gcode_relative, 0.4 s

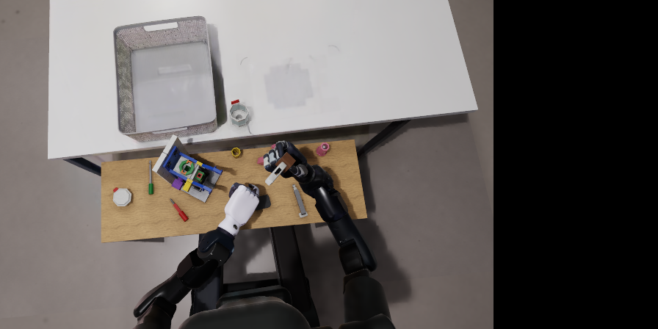R 373 -136 297, -20 -4 98, 86 47 19, 28, tips -55 89 160, -59 137 172, -48 91 112, -66 101 104, -85 106 97. L 370 -35 1, 66 3 -75, 38 -87 31, 38, tips -5 91 163, -6 153 170, 13 109 112, 26 107 111, 47 108 113. Camera 208 -24 1061, 22 -3 -97, -16 -99 -1

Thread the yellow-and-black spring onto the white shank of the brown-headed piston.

T1 G91 G1 X0.0 Y0.0 Z0.0 A0.0 B0.0 C0.0 S0.0
T2 G91 G1 X46.7 Y-4.6 Z-2.3 A11.1 B-9.6 C-7.4 S45.2
